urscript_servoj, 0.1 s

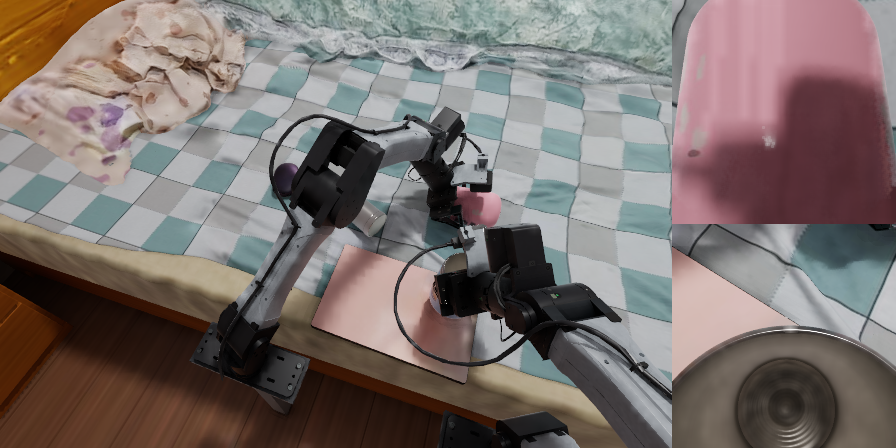R joints 30 58 37 -35 -2 -2, 228 -92 110, 47 31 -82, 54 -84 0, 84. L joints -23 139 113 -43 34 54, 461 -74 39, 5 -63 -77, -100 -9 1, 98. Camera -113 8 699, 54 21 -82, 35 -94 -1
servoj([0.5283, 1.0084, 0.6407, -0.6022, -0.0301, -0.0348]) # right
rq_move(38) # right
servoj([-0.4098, 2.4256, 1.9773, -0.7462, 0.5936, 0.9465]) # left
rq_move(0) # left

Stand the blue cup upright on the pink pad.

servoj([0.5399, 0.9988, 0.5458, -0.5156, -0.0033, 0.0017]) # right
rq_move(147) # right
servoj([-0.4118, 2.4360, 1.9860, -0.7349, 0.5914, 0.9398]) # left
